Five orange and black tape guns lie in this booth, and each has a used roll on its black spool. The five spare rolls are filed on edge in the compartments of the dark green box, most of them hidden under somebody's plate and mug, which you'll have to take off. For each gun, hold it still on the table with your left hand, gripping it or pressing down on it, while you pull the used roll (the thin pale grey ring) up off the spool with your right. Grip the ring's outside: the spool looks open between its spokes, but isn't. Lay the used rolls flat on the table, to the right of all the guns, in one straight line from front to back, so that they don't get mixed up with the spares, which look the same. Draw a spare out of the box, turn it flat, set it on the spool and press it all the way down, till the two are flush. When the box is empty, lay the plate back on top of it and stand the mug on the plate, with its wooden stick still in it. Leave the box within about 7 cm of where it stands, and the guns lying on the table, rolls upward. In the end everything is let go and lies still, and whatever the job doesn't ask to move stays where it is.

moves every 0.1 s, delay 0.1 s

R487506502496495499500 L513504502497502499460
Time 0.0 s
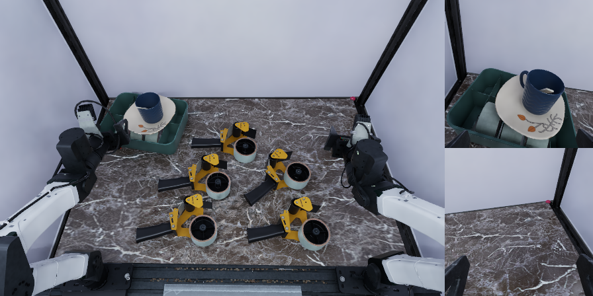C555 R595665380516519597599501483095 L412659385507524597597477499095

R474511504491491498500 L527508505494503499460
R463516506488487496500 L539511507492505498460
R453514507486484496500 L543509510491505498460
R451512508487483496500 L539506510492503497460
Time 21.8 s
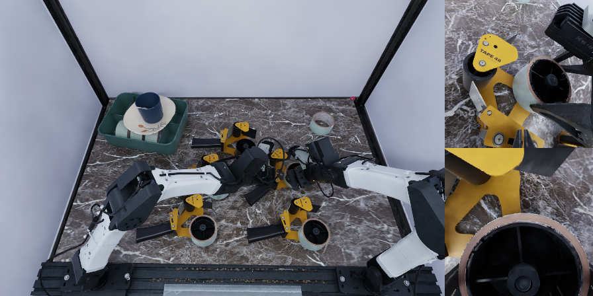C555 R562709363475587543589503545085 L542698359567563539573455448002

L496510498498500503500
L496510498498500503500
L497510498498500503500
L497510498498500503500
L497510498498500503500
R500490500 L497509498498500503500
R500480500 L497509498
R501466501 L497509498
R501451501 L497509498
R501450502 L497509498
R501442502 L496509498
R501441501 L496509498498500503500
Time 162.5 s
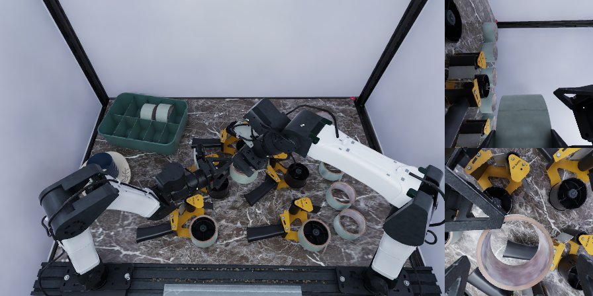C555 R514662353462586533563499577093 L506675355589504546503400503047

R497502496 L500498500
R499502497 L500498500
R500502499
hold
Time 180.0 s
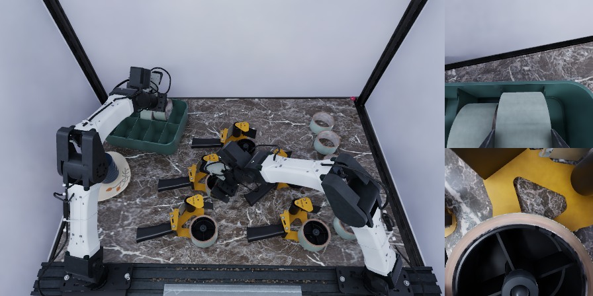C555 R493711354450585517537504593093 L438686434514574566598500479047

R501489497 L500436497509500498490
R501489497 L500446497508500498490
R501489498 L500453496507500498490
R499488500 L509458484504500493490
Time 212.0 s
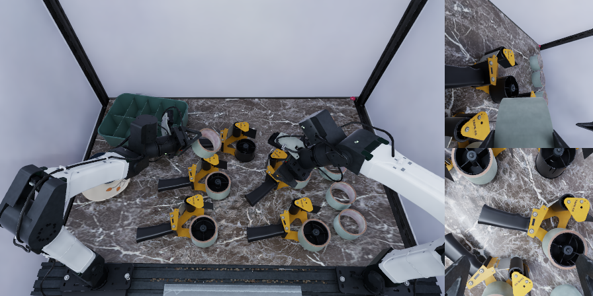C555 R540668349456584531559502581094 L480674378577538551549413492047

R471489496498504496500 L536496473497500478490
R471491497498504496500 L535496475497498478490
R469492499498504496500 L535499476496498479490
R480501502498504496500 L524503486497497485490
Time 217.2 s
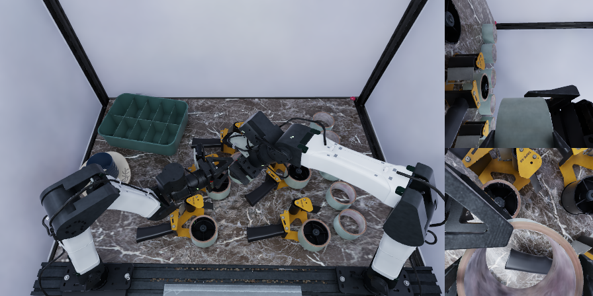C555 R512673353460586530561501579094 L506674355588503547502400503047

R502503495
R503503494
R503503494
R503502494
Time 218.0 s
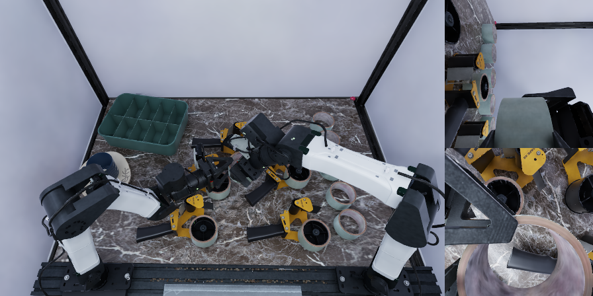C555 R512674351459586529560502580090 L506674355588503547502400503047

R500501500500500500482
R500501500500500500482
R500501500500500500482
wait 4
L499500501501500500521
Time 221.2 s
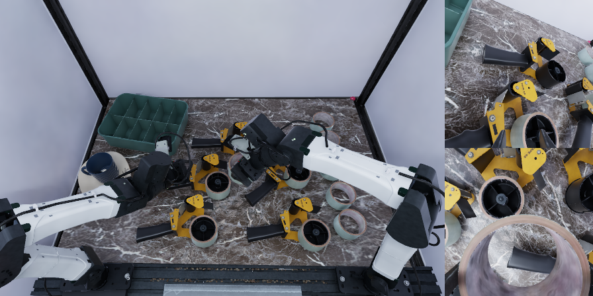C555 R512674351459586529560502580087 L469681359540557572588455487030

L457517498499500538500
L456516496498501537500
L456515495497501537500
L455514494497502537500
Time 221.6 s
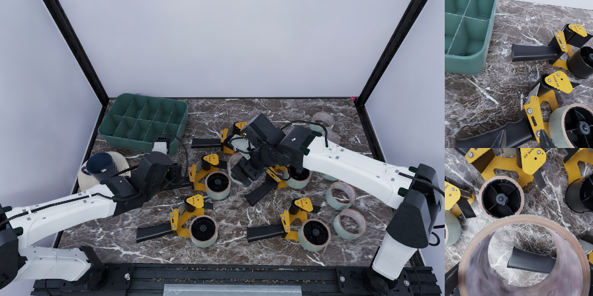C555 R512674351459586529560502580087 L460684358523565573597482485030

L455513494496502538500
L455512493495503538500
L454511492495503538500
L454511491494504537500
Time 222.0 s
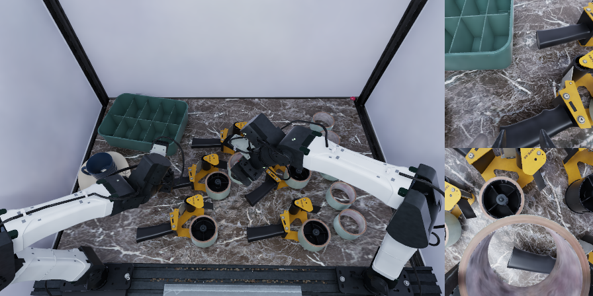C555 R512674351458586529560502580087 L451686357506569572598510482030

L454510490494504537500
R503503513501500501490 L454511489493504537500
R505506527501501502490 L454512487492504538500
R508509539502502503490 L454513486490505538500
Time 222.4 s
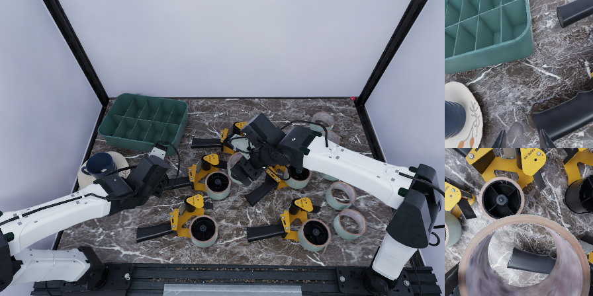C555 R512674352458586529560502580087 L442687355491570571591536477030

R510514547502502503490 L453513484489505539500
R511519549 L452514483488505539500
R508519546501500502490 L452515481487505539500
R507517545502499503490 L451515480487505539500
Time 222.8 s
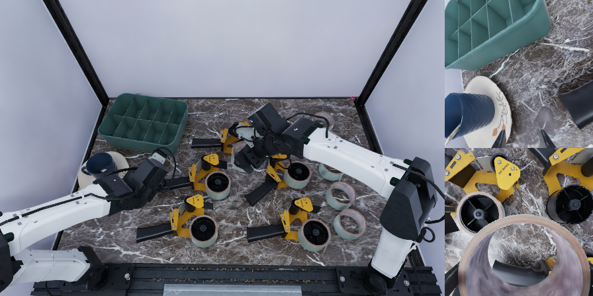C555 R515676364456584533563502578087 L433688353476569569576557470030

R507515544502499503490 L451515480487505539500
R507515544502499504490 L448518480487505538500
R507516545502500504490 L446520480488505537500
R508520540501499503490 L450524481490504530500
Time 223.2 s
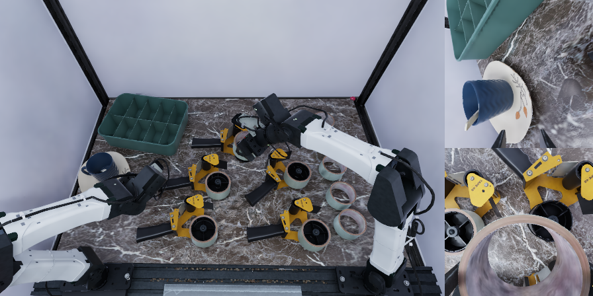C555 R517679377454582535564503577087 L423692348461565565556573460030

R507522533501499502490 L459524485493503522500
R505522527 L469521491496502515500
R504517518 L478514496497501511500
R503516513500499502490 L484513498498500509500
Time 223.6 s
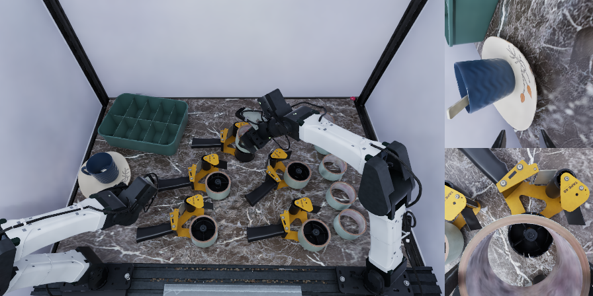C555 R519684386453580537565503576087 L413699344453562563542579454030

R502517508 L488513498498500508500
R503519506 L487516496498499507500
R505524504 L486517495497499508500
R507529502497499499490 L486515495497498508500
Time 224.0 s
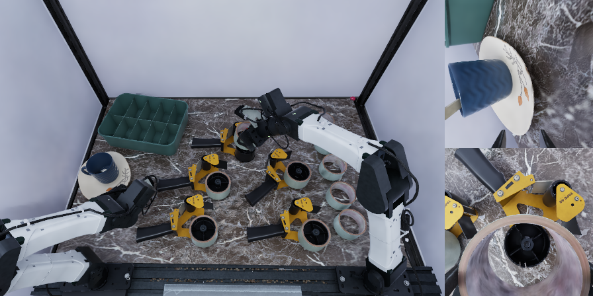C555 R518683389451578539564502577087 L412702344453560564541579455030

R508531501496499498490 L487514496497499507500
R508532501496499498490 L487514495497498507500
R508532500496500498490 L486514494496498507500
R508529500496500498490 L487512494496499508500
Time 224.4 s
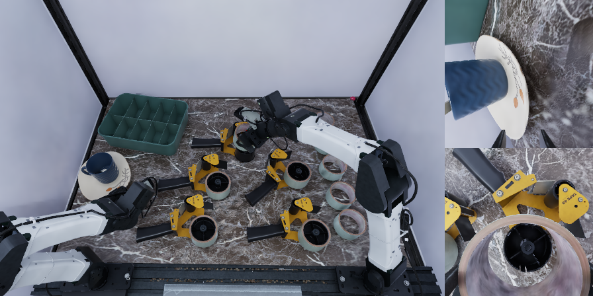C555 R517686389450577539564502577087 L411705345453560565541580456030

R508525500496500498490 L487510494496499508500
R508522500496500498490 L488508494496499507500
R509521500496500498490 L488506494496498507500
R509521500496500498490 L488507493495498507500
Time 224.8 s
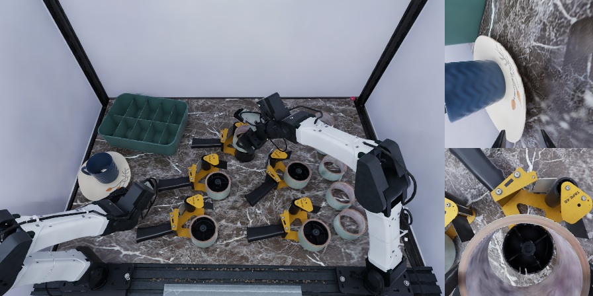C555 R517687389450577539564502577087 L411706345454560566540580456030

R509521500496500498490 L488507493495498508500
R508520499497500498490 L489506493495498507500
R506515498497500498490 L491504494496499506500
R502506498 L493501495498499504500
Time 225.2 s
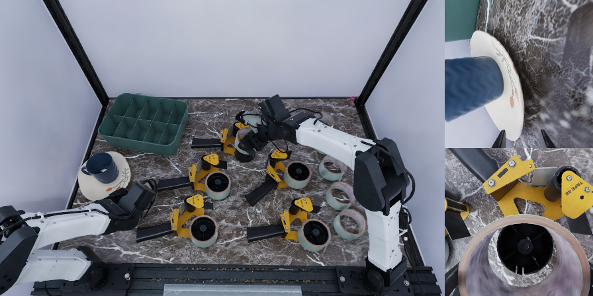C555 R519692389451579537564504577087 L409707344450559563538580454030

R499498500 L496501497
R499496500 L498500498
R499496500
R499496501
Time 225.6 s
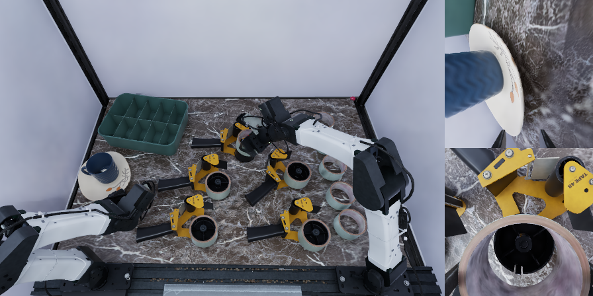C555 R520693389452580536564504577087 L408708343448559562536581454030

R499496501
R500496501
R500496501
R500496501
R499496501
R500496501
R500497501
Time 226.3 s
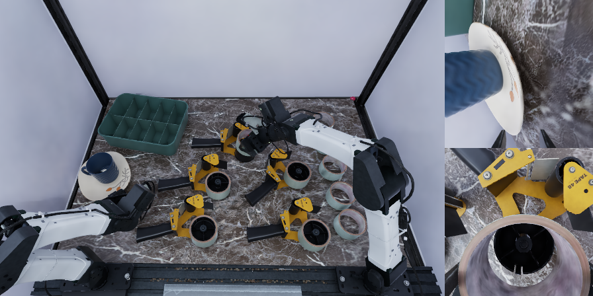C555 R520693389452580536564504577087 L408708343448559562535581453030

hold
hold
hold
hold
hold
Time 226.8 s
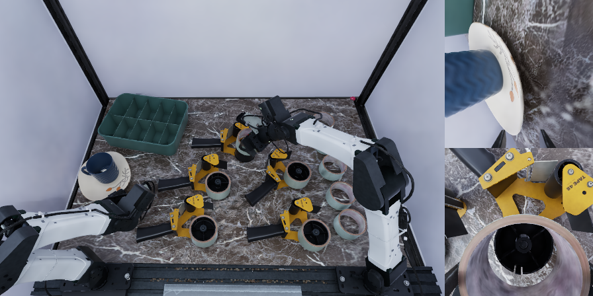C555 R520693389452580536564504577087 L408708343448559562535581453030

hold
R500503500
R500507501
R500511501
R500514501
R498517502
R498521502
R496523503
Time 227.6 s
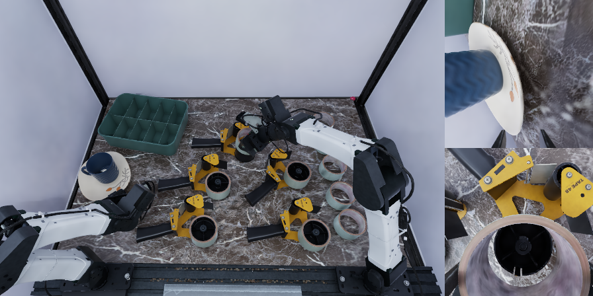C555 R519693390451579537564504577087 L408708343448559562535581453030

R495524504
R495523503498500497490
R496520503497500496490
R497517502497500495490
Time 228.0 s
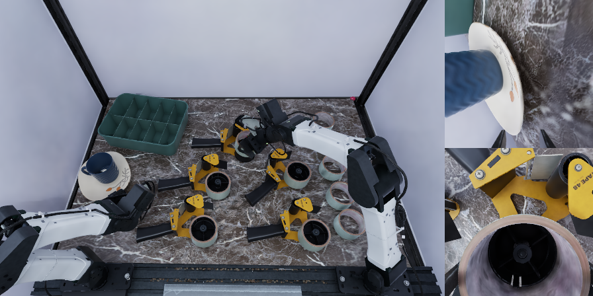C555 R519698391452580536564504577087 L408708343448559562535581453030

R498518500496500493490
R498520499496500493490
R498522499497499494490
R498523499498500495490
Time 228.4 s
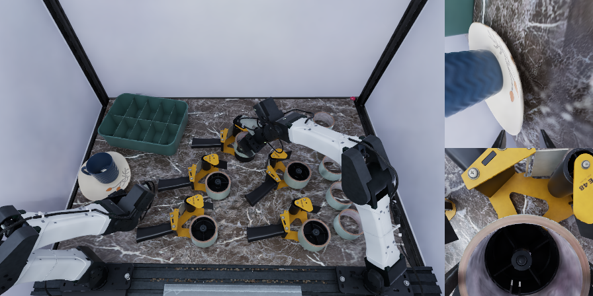C555 R518700391455583532564506577087 L408708343448559562535581453030

R498523498500499496490
R498521499501500497490
R498521499501500497490
R498521499
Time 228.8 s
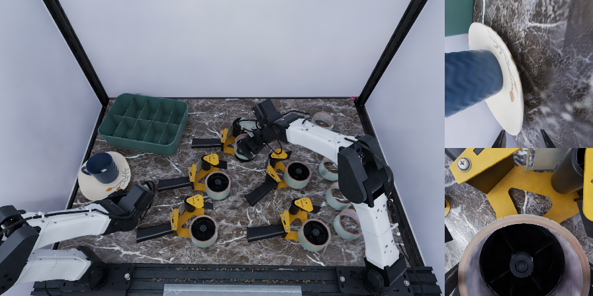C555 R518703391456584530564506577087 L408708343448559562535581453030

R498524499
R498526498
R498525498
R498523498
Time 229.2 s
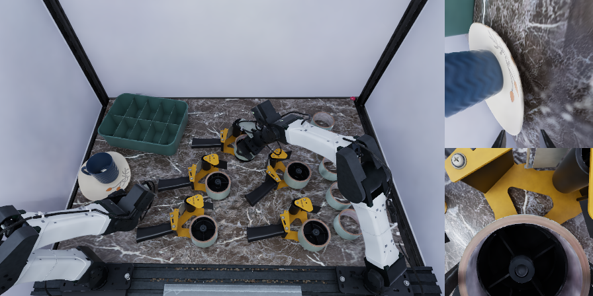C555 R518705391456585530564506577087 L408708343448559562535581453030

R499520498
R499518498
R499517498
R499516498
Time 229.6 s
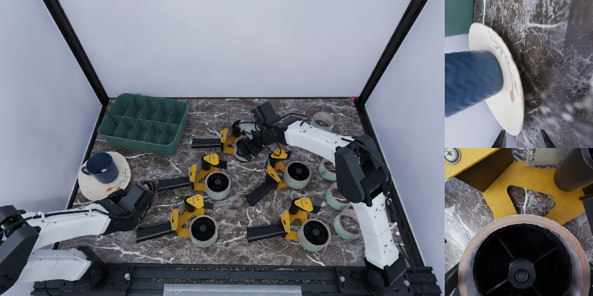C555 R518706391456585530564506577087 L408707343448559562535581453030

R499516498
R499515498
R499511499
R500507498
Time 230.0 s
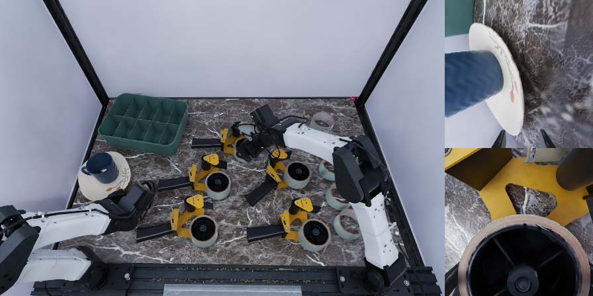C555 R518708391457585531564504577087 L408707343448559562535581453030

R500507498
R500504498499500499514 L498504504
R500500498499500499508 L495508508501500501500
R501499498499500499508 L493512511
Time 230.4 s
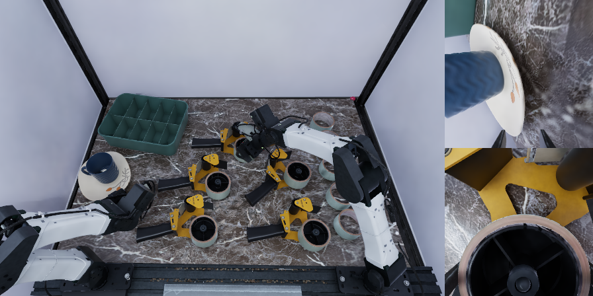C555 R518708392457585532564504577090 L408707344448558563536581455030

R501497496 L491516510500501503500
R507485491 L490514508501502504500
R512474486 L490511508503503505500
R517463482 L490506509504502506500
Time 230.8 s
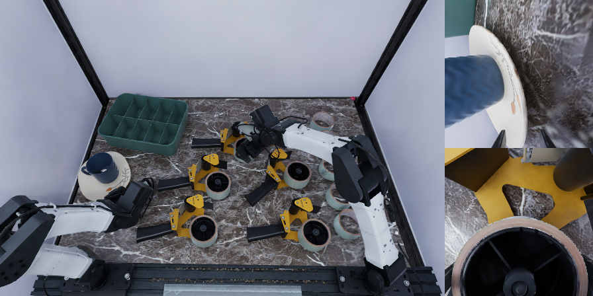C555 R518709392458585532565503576094 L406710348447556563536583457030

R521449480 L490504510505502507500
R523436482 L490501510505501507500
R525434482 L488500508506501508500
R522453485 L489498505504500506500
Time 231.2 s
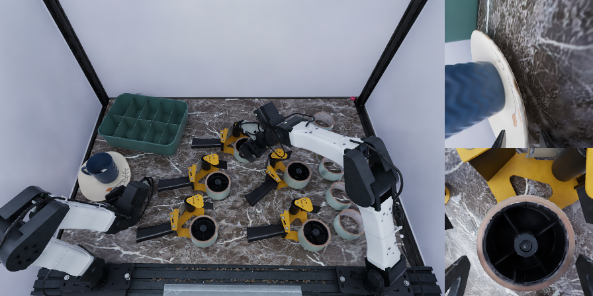C555 R521699388458585532564502577094 L405712351447552567533586460030

R519458486497500499500 L489499504503500506500
R515458488496500499500 L489498504502500505500
R513451489496500499500 L488501503501499505500
R510449493 L488502500500499505500
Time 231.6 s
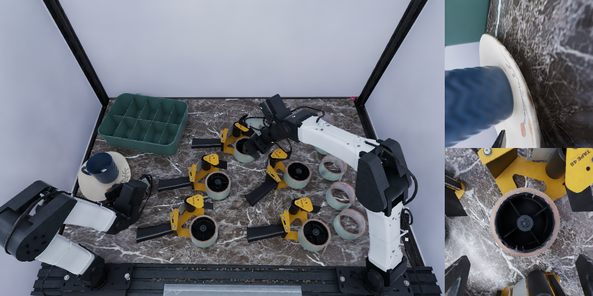C555 R524691385459585532564502577094 L403712354446548569531588464030

R510450493 L491502498499500504500
R511457490 L493501496499500504500
R511458491 L493501495499500503500
R510460492 L494501495499500503500
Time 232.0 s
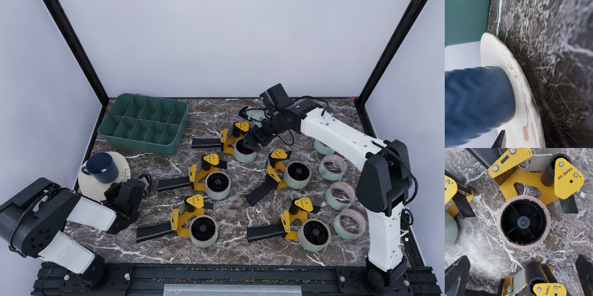C555 R523681386458585532564502577094 L402712355445546570530589464030

R511466492 L494501495499499503500
R511471491 L494501496
R511474492 L496501497
R510475492 L496501497
